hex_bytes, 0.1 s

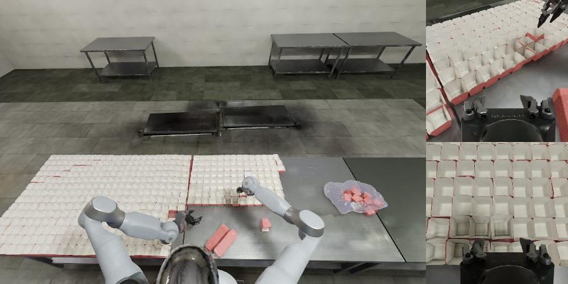R 192 1206 664, 1 94 35, 100 0 -2, 67. L -129 1194 503, 41 68 60, 82 1 -57, 68. Camera 1322, -2 72 70, 100 2 0

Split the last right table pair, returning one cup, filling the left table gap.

8038067F87F68067FA56380A8D480A75488F86E54A
